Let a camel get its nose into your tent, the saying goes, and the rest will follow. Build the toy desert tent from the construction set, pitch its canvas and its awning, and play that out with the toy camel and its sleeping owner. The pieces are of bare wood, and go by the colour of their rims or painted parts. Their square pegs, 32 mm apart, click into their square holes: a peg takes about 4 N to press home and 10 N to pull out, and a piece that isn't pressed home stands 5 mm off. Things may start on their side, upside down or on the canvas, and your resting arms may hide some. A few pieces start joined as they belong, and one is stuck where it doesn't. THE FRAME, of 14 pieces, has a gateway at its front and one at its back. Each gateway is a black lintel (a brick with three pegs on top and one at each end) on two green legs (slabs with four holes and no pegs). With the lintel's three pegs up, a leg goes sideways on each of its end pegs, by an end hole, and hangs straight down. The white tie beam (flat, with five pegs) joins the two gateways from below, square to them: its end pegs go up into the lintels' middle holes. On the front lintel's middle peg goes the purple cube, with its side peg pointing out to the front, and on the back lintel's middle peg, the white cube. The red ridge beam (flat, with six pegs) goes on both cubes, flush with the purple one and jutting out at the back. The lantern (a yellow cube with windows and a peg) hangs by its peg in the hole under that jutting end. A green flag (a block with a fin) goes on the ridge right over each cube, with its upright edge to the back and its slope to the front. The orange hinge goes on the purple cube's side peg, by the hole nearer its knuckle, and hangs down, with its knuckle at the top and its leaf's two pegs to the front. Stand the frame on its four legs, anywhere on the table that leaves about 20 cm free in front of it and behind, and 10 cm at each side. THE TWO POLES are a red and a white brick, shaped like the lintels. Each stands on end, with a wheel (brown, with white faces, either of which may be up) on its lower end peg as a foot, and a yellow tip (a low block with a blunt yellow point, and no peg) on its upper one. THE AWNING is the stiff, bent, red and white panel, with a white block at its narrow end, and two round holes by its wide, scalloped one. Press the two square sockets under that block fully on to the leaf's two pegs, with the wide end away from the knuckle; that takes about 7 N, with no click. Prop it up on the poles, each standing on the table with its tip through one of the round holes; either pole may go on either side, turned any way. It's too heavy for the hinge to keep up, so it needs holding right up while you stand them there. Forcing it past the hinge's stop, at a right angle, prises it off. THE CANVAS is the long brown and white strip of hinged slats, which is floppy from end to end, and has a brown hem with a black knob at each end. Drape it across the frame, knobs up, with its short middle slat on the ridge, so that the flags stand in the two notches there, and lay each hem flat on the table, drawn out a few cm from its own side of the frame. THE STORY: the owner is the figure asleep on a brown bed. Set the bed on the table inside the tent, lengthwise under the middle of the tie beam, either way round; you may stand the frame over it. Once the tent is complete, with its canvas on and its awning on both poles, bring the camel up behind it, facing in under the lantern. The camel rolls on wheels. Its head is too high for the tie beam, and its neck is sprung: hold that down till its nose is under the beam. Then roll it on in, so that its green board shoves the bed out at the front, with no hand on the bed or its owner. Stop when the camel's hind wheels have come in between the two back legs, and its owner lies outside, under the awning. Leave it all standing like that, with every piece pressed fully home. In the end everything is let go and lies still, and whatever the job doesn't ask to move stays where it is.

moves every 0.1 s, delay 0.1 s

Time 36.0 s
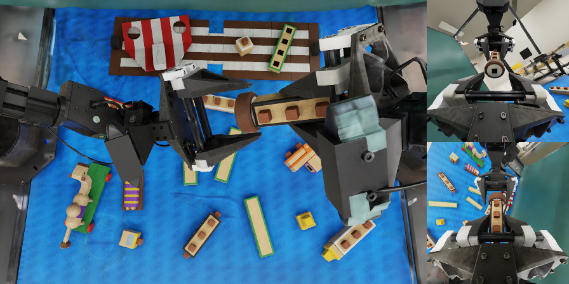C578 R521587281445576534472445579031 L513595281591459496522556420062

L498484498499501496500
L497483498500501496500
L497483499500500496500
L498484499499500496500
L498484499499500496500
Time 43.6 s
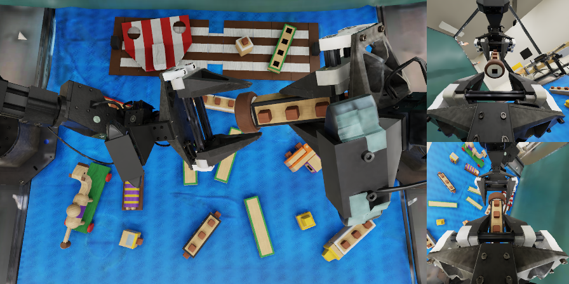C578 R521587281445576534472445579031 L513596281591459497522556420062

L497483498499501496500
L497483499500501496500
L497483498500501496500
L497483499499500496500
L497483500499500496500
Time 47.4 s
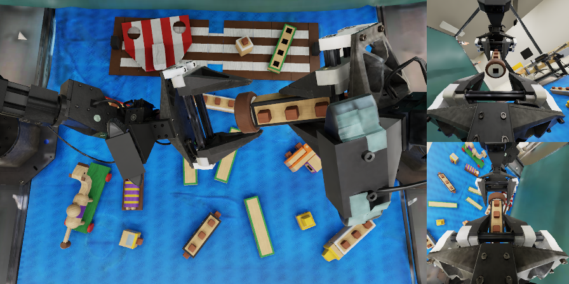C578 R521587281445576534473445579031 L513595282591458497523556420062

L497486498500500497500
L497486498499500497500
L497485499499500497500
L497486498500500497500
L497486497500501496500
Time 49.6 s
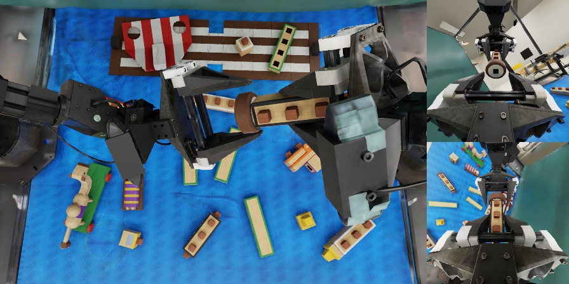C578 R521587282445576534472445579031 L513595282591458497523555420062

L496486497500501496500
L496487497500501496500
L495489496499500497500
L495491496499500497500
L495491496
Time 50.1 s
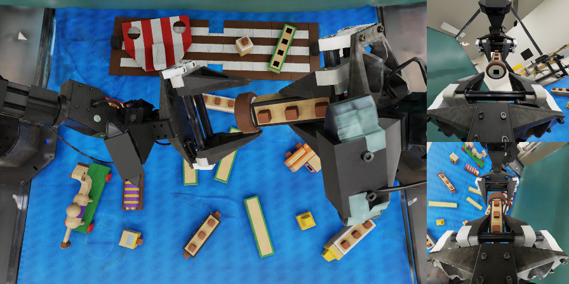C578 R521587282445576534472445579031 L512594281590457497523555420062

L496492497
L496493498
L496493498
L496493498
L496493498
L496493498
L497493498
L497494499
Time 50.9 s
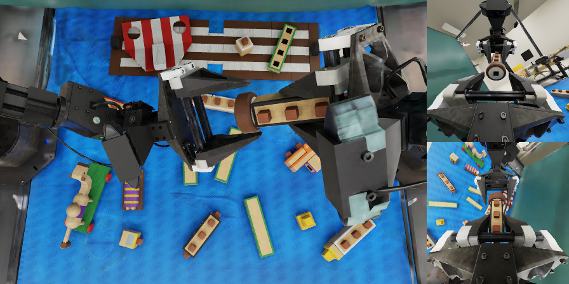C578 R521587282445576534472445579031 L512593281590456497524554419062

L498496499
L498497500
L498497500
L498497500
L498497500
L498497500
L499498500
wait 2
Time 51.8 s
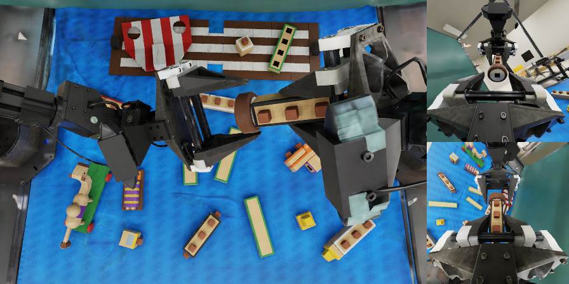C578 R521587282445576534472445579031 L511592280589455497524554420062

hold
L501499499
L501499499
L501499499
L502498498
L502498499
L502497499
L502497500
L502496499
L502496499
L502496499
L501497499
L502496499
L502496499
L502496500
L502496500
L502496500
L501496499
L501497499
hold
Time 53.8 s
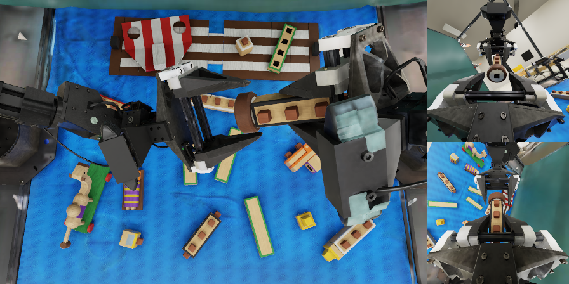C578 R521587282445576534472445579031 L512592280590456497524554419062

L501498500
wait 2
L500499500501500499460
L500499500501500499460
L500499500500500500460
L500499501500499500460
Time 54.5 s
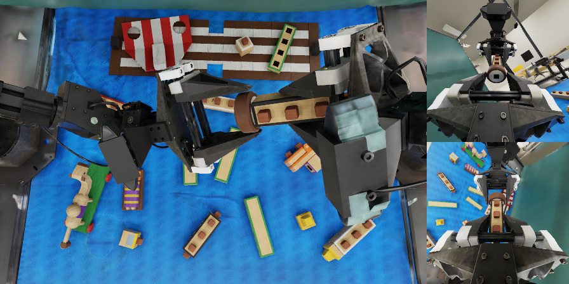C578 R521587282445576534472445579031 L512592280589455496524554420051

L500499501500500499460
hold
hold
hold
hold
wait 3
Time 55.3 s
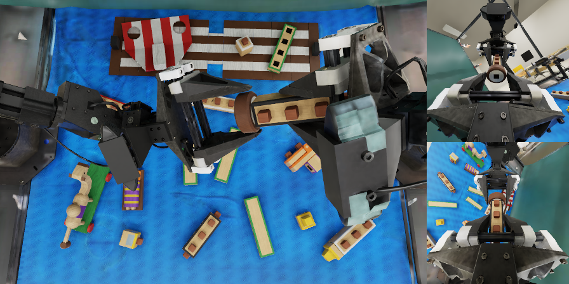C578 R521587282445576534472445579031 L512592280589455496524555420051

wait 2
R503497500 L500503499500500501490
R506495501 L499506499
R508493501 L497509499500500503490
R510490502500501501490 L496512499500500503490
R511489502 L496513499500500504490
R513489501 L493514499501500504490
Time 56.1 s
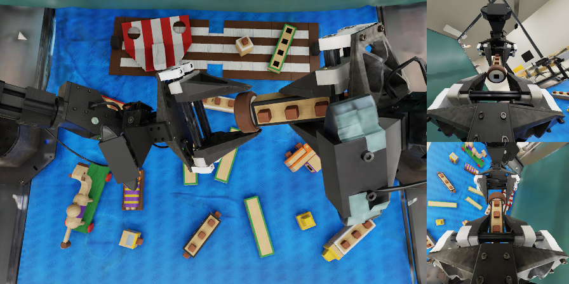C578 R521587282445576534472445579031 L512592280589455497524554420051

R515488501 L491515499501500503490
R510490501 L492512498501500503490
R508493499 L492511498
R505494499 L494509499500500503490
R504496499 L495507498
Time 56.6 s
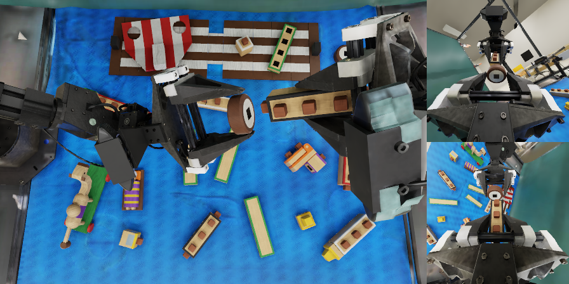C578 R525585282445576534473445579031 L510595280589455496524555420051

R502497499 L496506499
R502497499 L497507499
R502497499 L497508499500500503490
R502497499 L497507499
R501497499 L497507499
R502497499 L497507499500500503490
R502497499 L497508499500500503490
R501497499 L497507499500500503490
R502497499 L497507499500500503490
R502497499 L497507499500500503490
R501497499 L497508499500500503490
R502497499 L497507499500500503490
R501497499 L497507499500500503490
R502497499 L497508499500500503490
R511492502 L488511500501499504490
R520488505 L478515501501499505490
R518502512505497496490 L472512507504497508490
R511519518509495491490 L471508512506495511490
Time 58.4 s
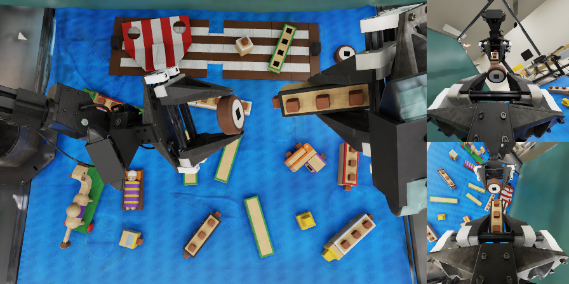C578 R530583284446576535472444578031 L504596280590458496523557421051

R505521516508497491490 L478506511505496510490
R503522521508498491490 L479512516506495512490
R503526524510497489490 L476517518508493515490
R502524523509497489490 L478518516507494515490
R502526524508497488490 L477521517507494515490
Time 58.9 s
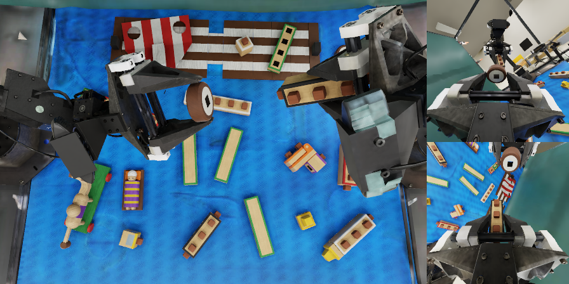C578 R532593291455579541459441569031 L495596285595469499521566428051

R502528526508496487490 L475525519508493517490
R502525523507497489490 L478525517507494515490
R503526524506497488490 L476527518507494516490
R503529526507496486490 L474529519507494517490
R503525523506497488490 L477527517506494515490
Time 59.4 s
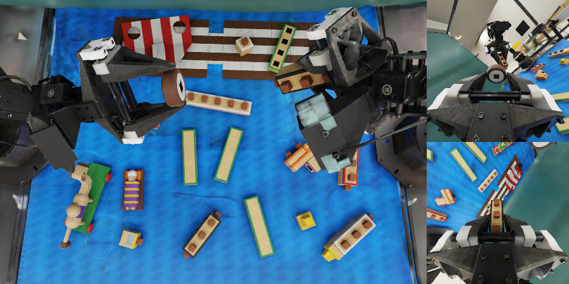C578 R533605302469582548442443559031 L484600293599487506514578439051

R504526524505497487490 L476529518506494516490
R504529525505496485490 L474532519507493518490
R503525523504497487490 L477531518506494516490
R504526524503497487490 L476532517505494516490
R504528526503495485490 L473535519506493518490
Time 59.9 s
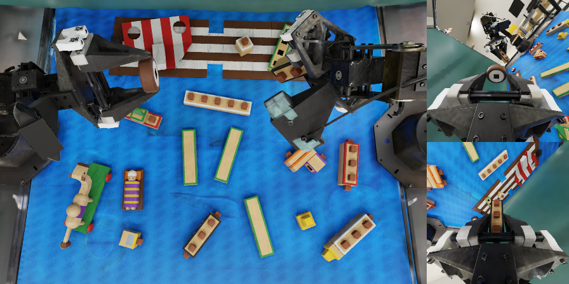C578 R534617311482584552429453552031 L475606300599503514505586450051

R504525523502496487490 L476532517504494516490
R505526524501496486490 L476534517503494517490
R505528525501496485490 L474536518504493518490
R505526523501496486490 L476534516504494517490
R504526525500496486490 L475535517502493517490
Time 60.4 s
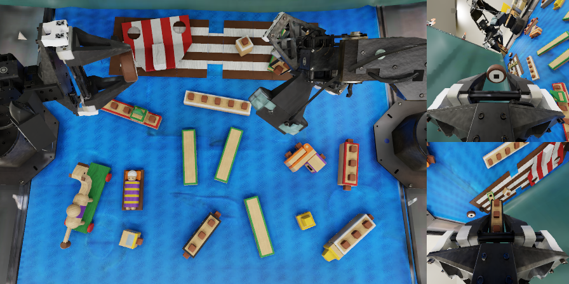C578 R535629322497585552417469546031 L464614308595519524492591459051

R502527527499495486490 L473537518502493519490
R502523525499496488490 L476535515500494518490
R501521525499495490490 L476535514499494518490
R500523525498494489490 L474537515500494520490
R500520522498495490490 L477534513500494518490
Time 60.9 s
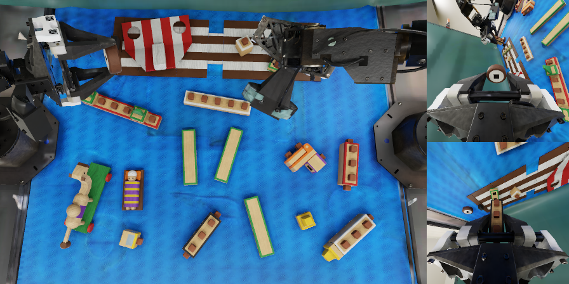C578 R537642332510586550409488539031 L454621315587536534478590462051

R502520518499497493490 L476534515499493519490
R502522512499498494490 L474535516498492522490
R502522508499498497490 L470538519497492525490
R502522504 L470537518496492526490
R502513502 L472536517492492525490
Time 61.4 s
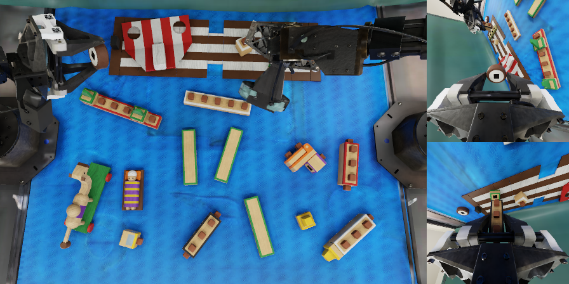C578 R537652336515586549407496536031 L443632323570558542458581460051

R503505501 L474536515490493525490
R503500502 L475533514489493524490
R503499502 L475531512488494523490
R504499502 L476529511487495522490
R503499502 L477529510485495521490
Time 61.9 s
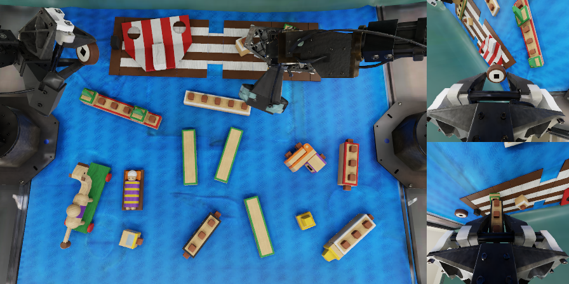C578 R536654337515586549407496536031 L432643330544581539439559447051

R503499501 L478528509484495520490
R504499501 L478528507483495520490
R504499501 L479528506482495520490
R503498501 L480528505482496519490
R503498501 L480528504481497518490
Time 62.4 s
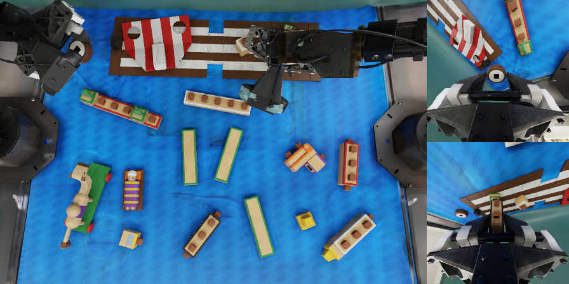C578 R537654337515586549407496536031 L424652335518596523431529433051

R503498501 L480528504480497517490
R502498501 L483528502481497515490
R503498501 L486528500484498512490
R503498501 L491520496488499508490
R503498502 L493519495492499505490
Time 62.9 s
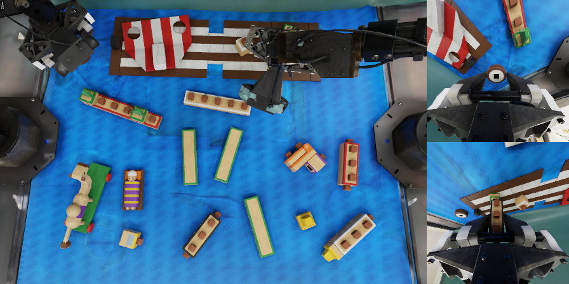C578 R537654337515586549407496536031 L419662338500600503431503428051

R503498501 L495518494494500504490
R503498501 L495519493495500503490
R503498501 L495514493496500502490
R503498501 L494513491496500503490
R503498501 L493515490495500503490
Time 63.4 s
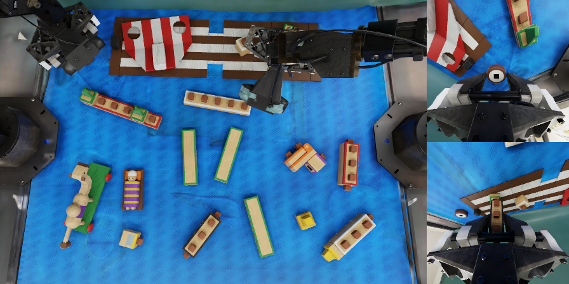C578 R537654337515586549407496536031 L420665340500600503431502428051

R502498501 L492517488495500503490
R502498501 L491517487495500503490
R501498501 L491517487495500503490
R501498500 L491514487494500503490
R500498500 L491511487494500503490
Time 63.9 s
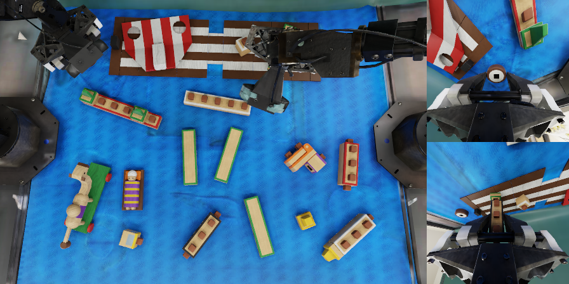C578 R537654337516586549407497536031 L420669340500600503431502428051

L491509487494500503490
R499498500 L491509487495500504490
R499498500 L492508487495500504490
R499498500 L491508487495500503490
R499498500 L491508487495500503490
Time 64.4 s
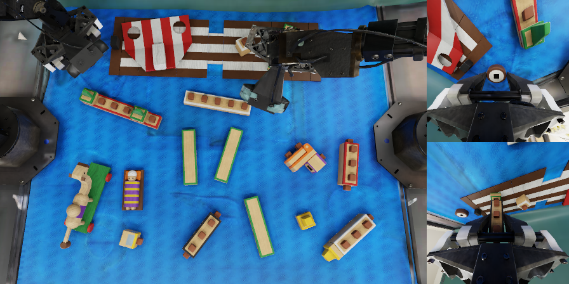C578 R537654337516586549407497536031 L420669340500600503431502428051

R499497500 L492508487495500503490
R499497500 L491508486494500503490
L492508487495500503490
L492508486495500503490
L491508487495500503490
L491508487494500503490
L492508487495500503490
L491508486495500504490
L492508487495500503490
L492508487495500503490
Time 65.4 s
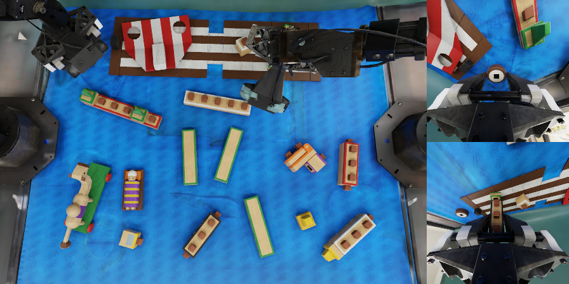C578 R537653337516586549407496536031 L420669340500600503431502428051

L491508486494500503490
L492508486494500503490
L492508486494500503490
L492508487495500503490
L491508487495500504490
L491508487495500504490
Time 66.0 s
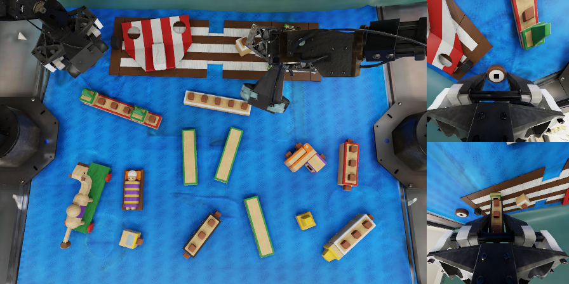C578 R537653337516586549407496536031 L420669340500600503431502428051

L491508486495500504490
L492508487494500503490
L492508487494500503490
L492508487494500503490
L492508487495500503490
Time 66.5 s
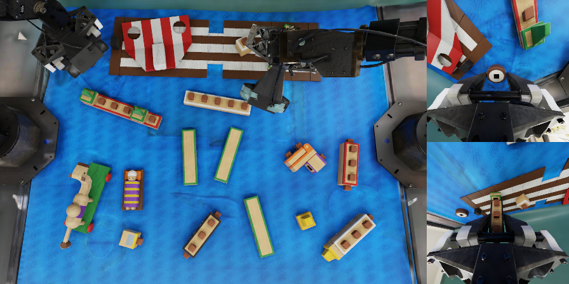C578 R537653337516586549407496536031 L420669340500600503431502427051

L492507487495500503490
L492508487495500503490
L492508487495500503490
L492508487495501503490
L492508487495500503490
L492508487495500503490
L491508486495500504490
L491507486495500503490
L491508486494500503490
L492507487495500503490
L492507487495500503490
L492507487495501503490
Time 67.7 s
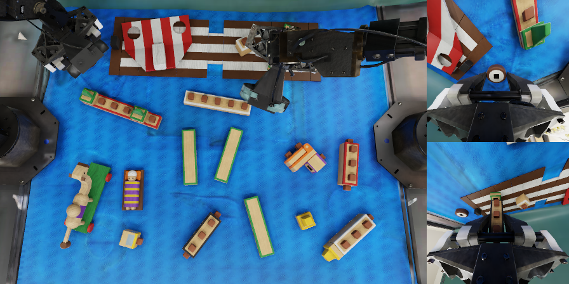C578 R537653337515586549407496536031 L420669340500600503431502427051

L492507487495501503490
L492507487495500503490
L492507487495500503490
L492507487495500503490
L492507487495500503490
L492507487495500503490
L492507487495500503490
L492507487495500503490
L492507487495500503490
L492507487495500503490
L494506490496500503490
L496504494497500502490
L497503495
L496504495
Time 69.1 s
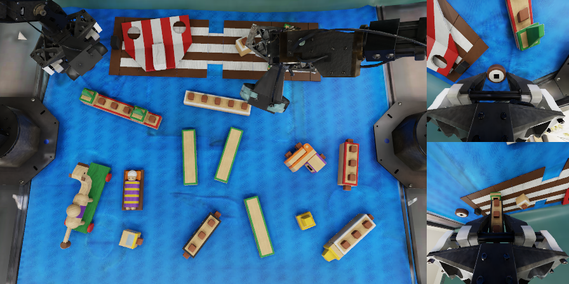C578 R537653337515586549407496536031 L419670338498600500431499427051

L497503495
L497503495
L497503495
L497503495
L497504495
L497503496
L498503496
L498503496
L498503496
L497503496
L497503496498500501514
L498503496498500501513
L498503496498500501511
L499501498
hold
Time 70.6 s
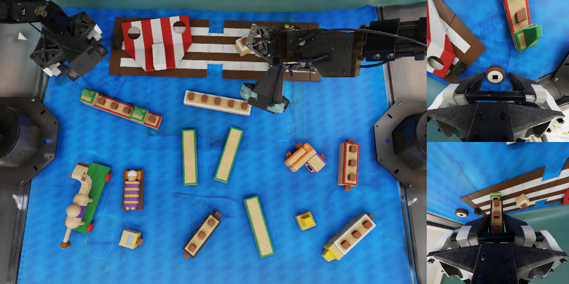C578 R537653337515586549407496536031 L418671337497600499431497427062

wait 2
L501486501501501499500
L503471504503501498500
L505457504505501497500
L508452504506501496500
L512446499509502493500
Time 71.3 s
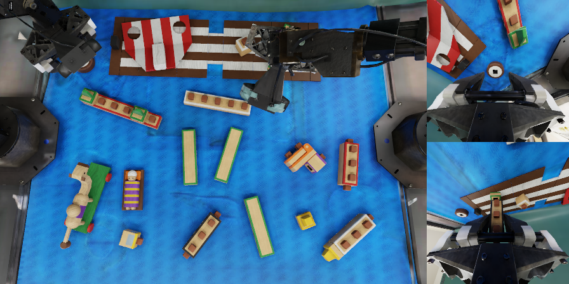C578 R537653337515586549407496536031 L418660336499600500431499428062

L516441495513503490500
L518437492515504487500
L519436491515505486500
L519436491513505486500
L520435491512504486500
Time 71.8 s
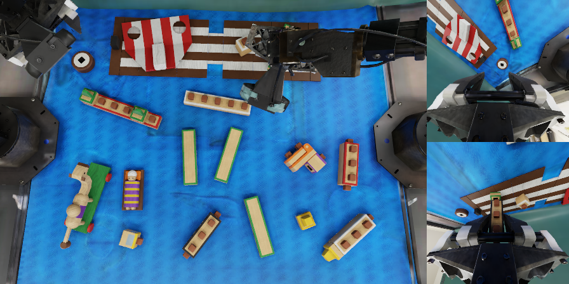C578 R537653337515586549407496536031 L424636332515597518428523435062

L519439490510504487500
L518442490508504488500
L515457492506503491500
L512470495504502493500
L509485498502501495500
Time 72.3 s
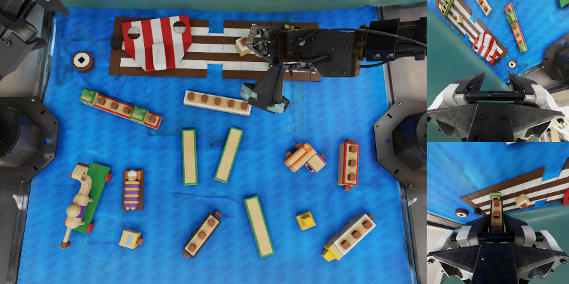C578 R537653337515586549407496536031 L429618327529592525428538442062

L507493501502500496500
L505498502502500497500
L505502502
L503503501
L503501501
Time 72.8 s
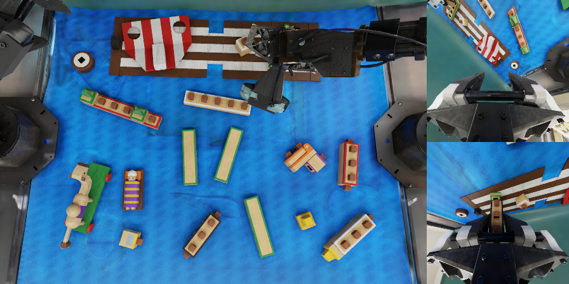C578 R537653337515586549407496536031 L431618327531591527429541443062

L503499501
L503498501
L503498501
L503498501
L502498502
L502498502
L502498502
L503498501
L503498501
L502498502
L502498502
L502498501
L502498501
L502498502
L502498502
L502499501
L502498501
L502498502
R501500500500500499490 L502498502
R503501501 L502499501
R502501500 L502498501
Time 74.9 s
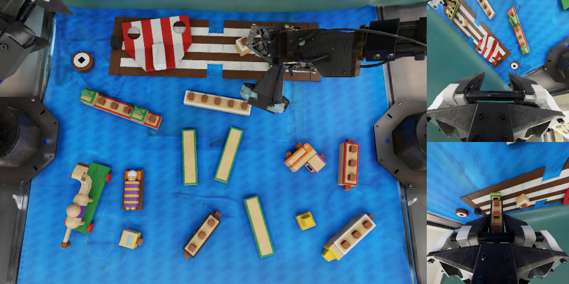C578 R537653337516586549407496536031 L431618327532591527429541443062

R502502500 L502498502
R502502500 L502498502
R502501500 L502498502
R502501500 L502498501
R502501500 L502498501
R502501500 L501499501
R502502500 L502499502
R502502500 L502498501
R502502500
hold
hold
L502498501
L501498501
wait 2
L501498501
R501501501
R501502501 L501498501
L501498501
hold
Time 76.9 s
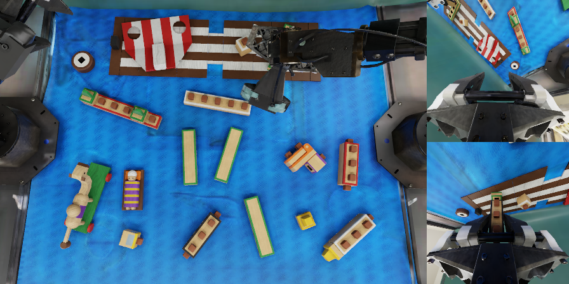C578 R538654337516586549407497536031 L431617327532591527429542443062

L501498501
L501498501
L501498501
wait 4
R501503500500500499490
R502506500
R501507499499500498490
R501506499
R501504500
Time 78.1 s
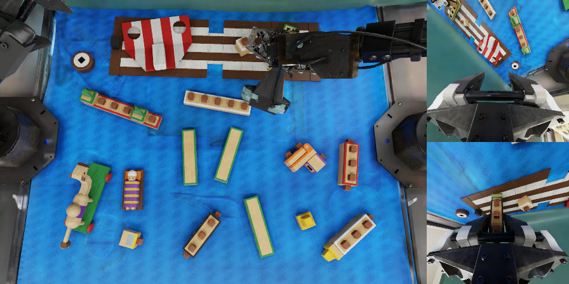C578 R538656337518586549407499536031 L431617327532591527429542443062

R500503500500500499490
R501502500
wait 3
R501504499
R501507499499501499490
R503509498499501498490
R504510497498501498490
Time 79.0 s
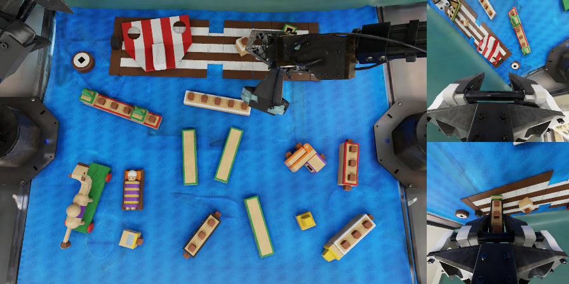C578 R539657337518585549406500535031 L431617327532591527429542443062

R504509496
R505510496498501498490
R505510496498501498490
R505510496498501498490
R504509496498501498490
R505509496498501498490
R503504498499501499490
R500498500500501500490
hold
R499499500
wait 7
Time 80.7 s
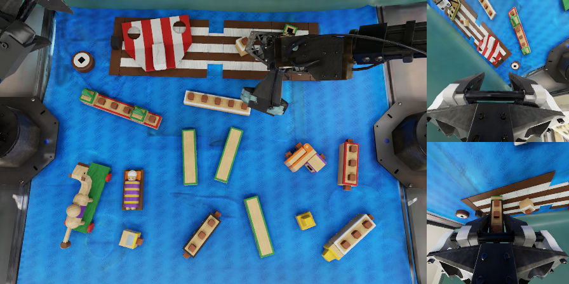C578 R539658337519585549407501536031 L431617327532591527429542443062

hold
R500500500500500501529
R500499500500500501529
R500499500500500501525
R499499500500499501506
hold
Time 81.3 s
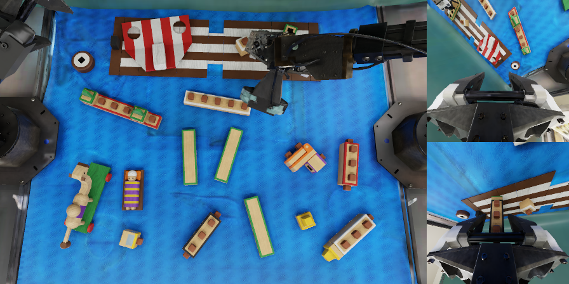C578 R539658337520586548407501537059 L431617327532591527429542443062

hold
hold
R496484495501499502500
R492470490502499503500
R487464481500499504500
R482466473499498504500
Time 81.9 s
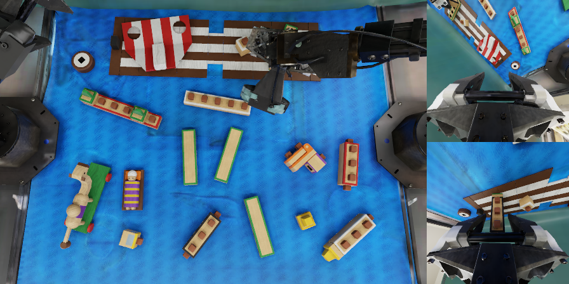C578 R538652335519586548407500537059 L431617327532591527429542443062

R479480465496497504500
R477492461494496504500
R478498463494496504500
R479501462493496504500
R478502461493497504500
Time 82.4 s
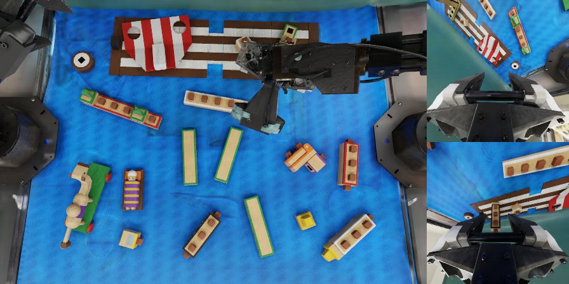C578 R531649321514590541406499534059 L431617327532591527429542443062

R478502460493497504500
R477501459492497504500
R477501459492498504500
R477501459492498504500
R477501458492498504500
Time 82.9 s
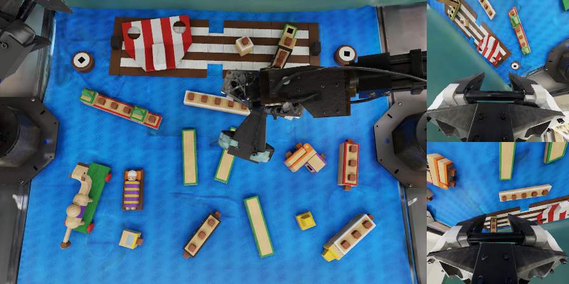C578 R523650306509594532405498532059 L431617327532591527429542443062

R477501457491498504500
R477501458491498503500
R478500458491499503500
R478500457491499503500
R478500457491499504500
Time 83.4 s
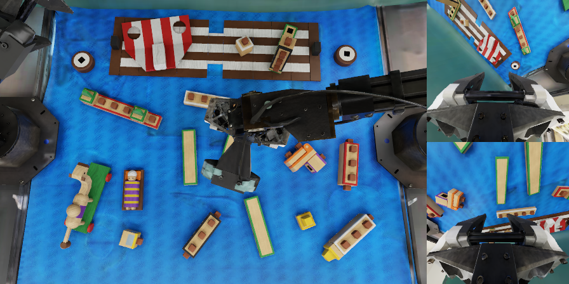C578 R514651289505598518405499530059 L431617327532591527429542443062

R479501457491499503500
R480500459492499503500
R483500463493499503500
R488499473495499502500
R490502478495500502500
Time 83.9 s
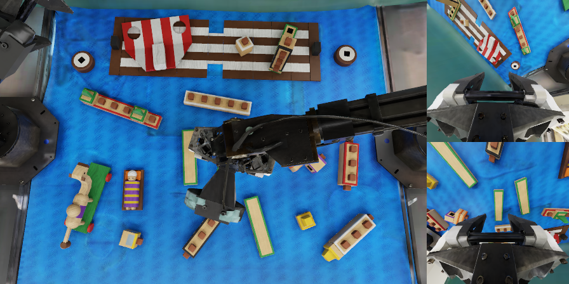C578 R507653275503600508404500529059 L431617327532591527429542443062

R491504481496500502500
R492505482497500502500
R493503483497499502500
R494502487
R496503491
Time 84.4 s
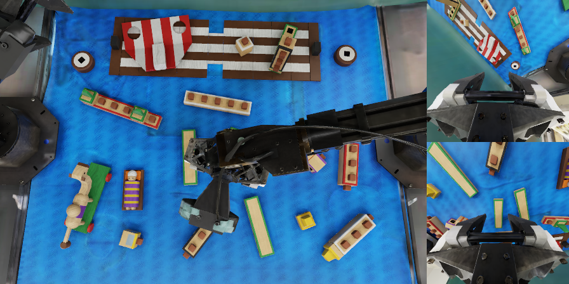C578 R506657270503600504405502530059 L431617327532591527429542443062

R496504493
R497505493
R498506493
R499504493
R501502493
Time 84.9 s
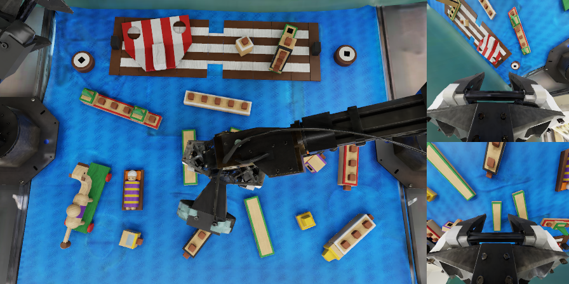C578 R504659270501600504405500530059 L431617327532591527429542443062

R501501493
R502500493
R502500493
R502500494
R501499493
R501499493
R501499493
R501499493
R501499493
R501499494
R501499498
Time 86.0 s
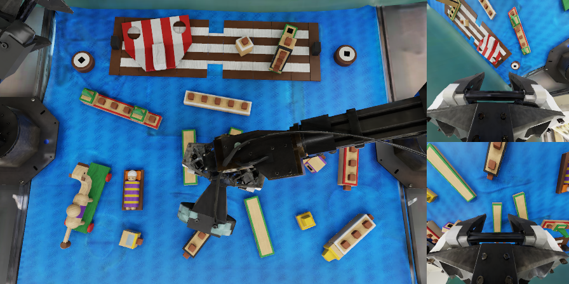C578 R504659269501600503404500529059 L431617327532591527429542443062

hold
hold
R500508499
R500516499
R500518499
R500516498
